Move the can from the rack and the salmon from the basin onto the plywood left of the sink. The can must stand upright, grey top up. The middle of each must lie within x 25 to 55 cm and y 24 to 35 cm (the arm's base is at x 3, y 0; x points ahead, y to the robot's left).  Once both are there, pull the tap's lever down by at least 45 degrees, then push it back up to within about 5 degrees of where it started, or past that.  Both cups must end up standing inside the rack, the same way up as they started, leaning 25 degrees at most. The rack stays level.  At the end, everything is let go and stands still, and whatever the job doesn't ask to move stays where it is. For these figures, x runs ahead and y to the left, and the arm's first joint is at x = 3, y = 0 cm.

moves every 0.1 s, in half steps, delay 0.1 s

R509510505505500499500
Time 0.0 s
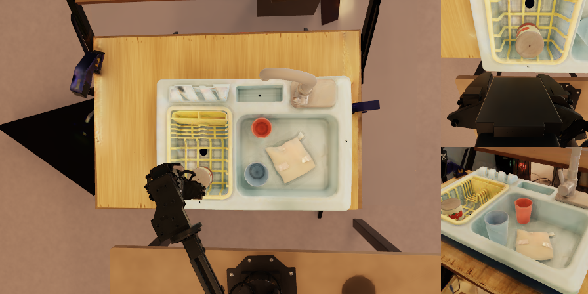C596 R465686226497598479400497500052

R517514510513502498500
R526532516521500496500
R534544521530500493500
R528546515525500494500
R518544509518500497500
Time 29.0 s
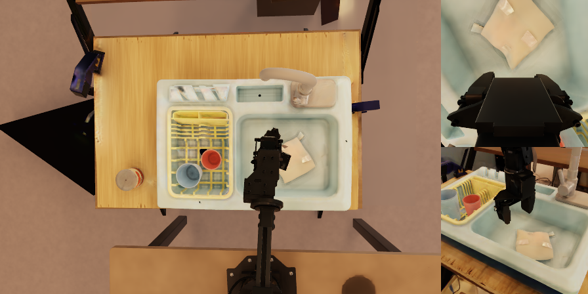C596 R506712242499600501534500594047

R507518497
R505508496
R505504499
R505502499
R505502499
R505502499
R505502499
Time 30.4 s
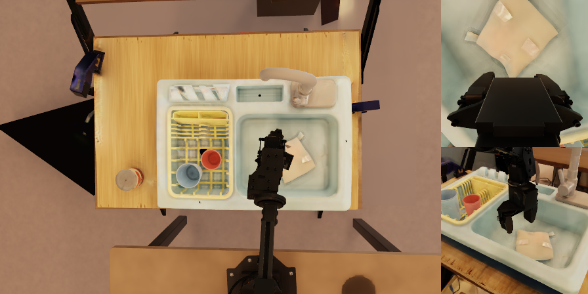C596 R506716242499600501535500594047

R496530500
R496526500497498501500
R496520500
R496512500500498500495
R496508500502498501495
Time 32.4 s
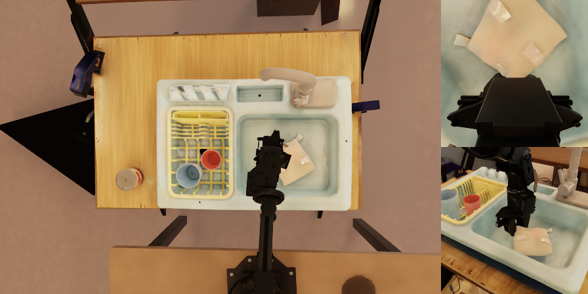C596 R505716242498600497531503595019

R421394503505442499500
R387422501505422499500
R367450498503406499500
R355474496501400498500
R354488497503400499500
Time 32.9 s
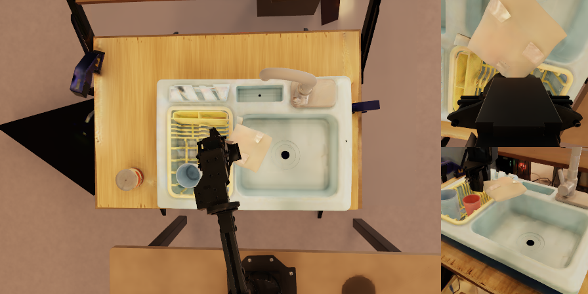C596 R476696243498600500458499591018

R355500496499398497500
R356498494500398496500
R365502495500408496500
R373508493499414497500
R401532498501434498500
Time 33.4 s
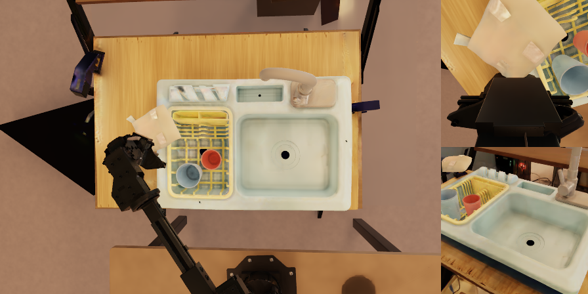C596 R441696243499600499403499524018

R423554502503452499500
R459584498500472500500
R484604495498490499500
R505600496
R511594505498502496500
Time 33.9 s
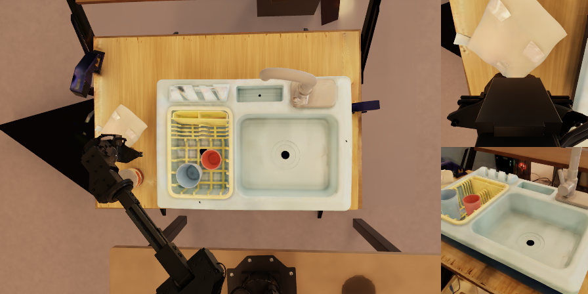C596 R430717243499600499400499501017

R510562506
R507536504
R502516504
R502508504
R502504504
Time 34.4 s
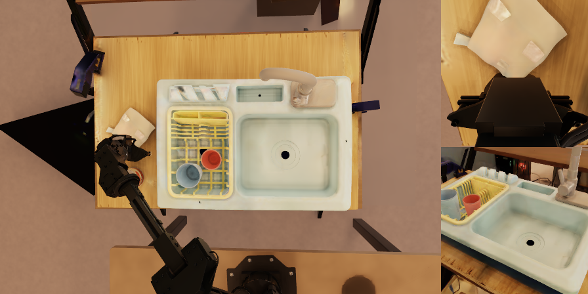C596 R430727242500600499400500501017

R503500502
R503498502
R502498504
R502496504
R502498504
hold
R503498502
hold
R502498501500502500514
R502498501500500500512
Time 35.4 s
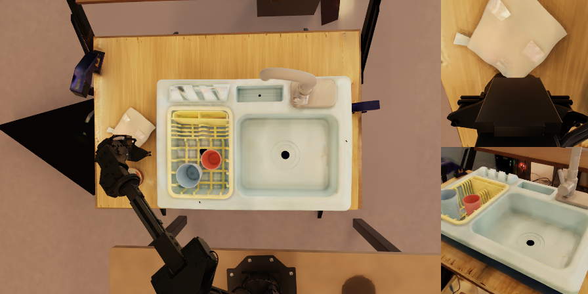C596 R430728242500600499400500501019

R499498502500500500507
hold
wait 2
R499480502502500501500
R499458506
R502432504
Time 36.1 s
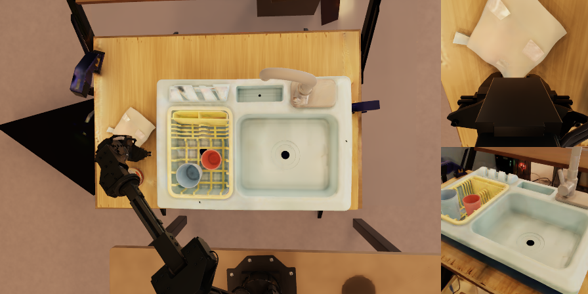C596 R431727242501600497400501501028

R505408508506500501500
R527390509510500499500
R547382512511500497500
R582390520513502494496
R609402525515504491500
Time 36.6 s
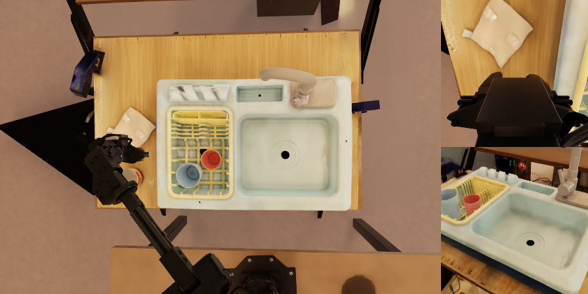C596 R439702244504600503400504500027

R629426530520506491500
R636450534522504490500
R642470533522504490500
R643484531522506490500
R647490529522508487500
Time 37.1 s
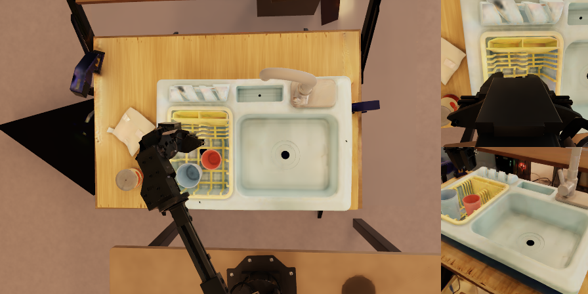C596 R473692253514597519401513504025

R647490529520506486500
R645490528520506486500
R644492529520506486500
R622498523515506488500
R603504516511506490500
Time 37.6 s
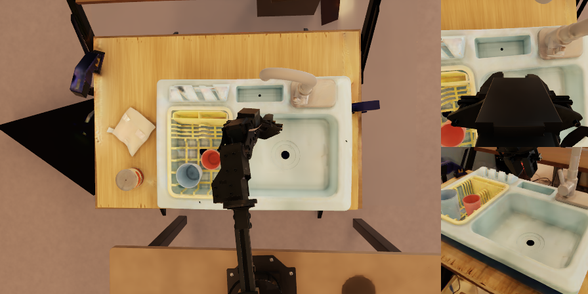C596 R508692260525590534403523511025

R568502511506502494500
R545500507503502495500
R518498504
R506500501
hold
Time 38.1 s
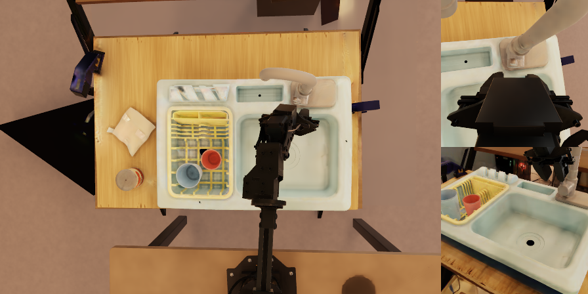C596 R517691262529588537404525514025

hold
R502498513502500501500
R503496523506500501500
R503506525
R504510524
R503510518
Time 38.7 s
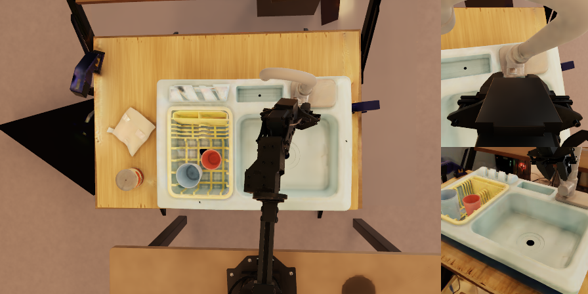C596 R518692265529588539404525514025

R501508514501502503500
R492510505495500492500
R484516495491498480500
R478516498493498470500
R470512503494496464500
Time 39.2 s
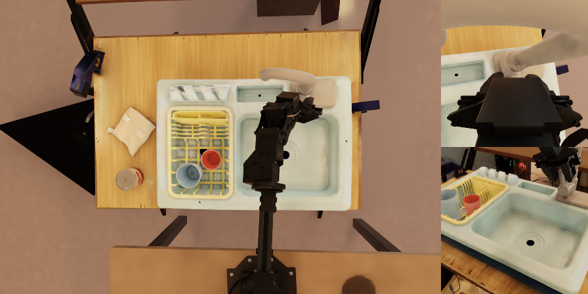C596 R519694267538585537407535515025

R467518503492496460500
R472522504491498457500
R475524503491498457500
R476528502491496457500
R480528502491496462500
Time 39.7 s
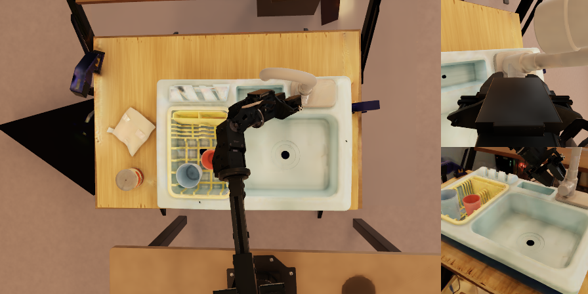C596 R515697268570564532430571511025

R483528501493498465500
R488522500495498474500
R488518500495498481500
R489514498497500489500
R492510498
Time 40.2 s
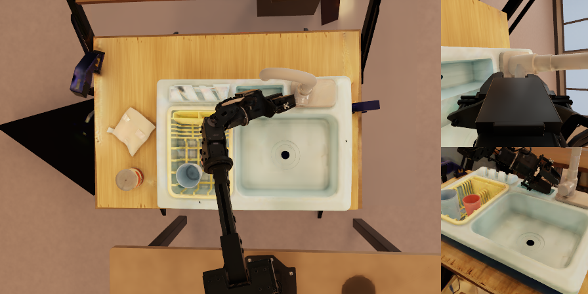C596 R514701269582548530447585508025

R492506498
R494506499
R494506499
R492504498
R494504499
R496504500
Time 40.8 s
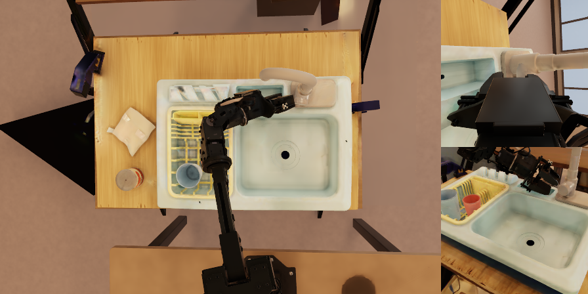C596 R514701269582548530448585508025

R496504500
R498504499
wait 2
R502490504503498511500
R506478509507498523500
R510470504509500536500
R515462502511502540500
R522458499512502542500
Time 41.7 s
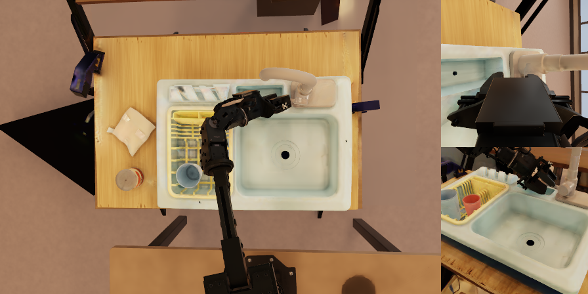C596 R512701268570563532432573506025

R529454499512502542500
R536452499513504543500
R536454499513504543500
R542458497515506537500
R547462496513506532500
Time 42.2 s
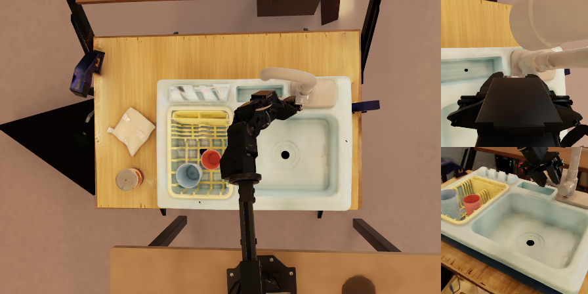C596 R513697268539585536408539508025

R547468496510508525500
R546472498510508518500
R539478498507506507500
R536480499507508500500
R533482497505508499500
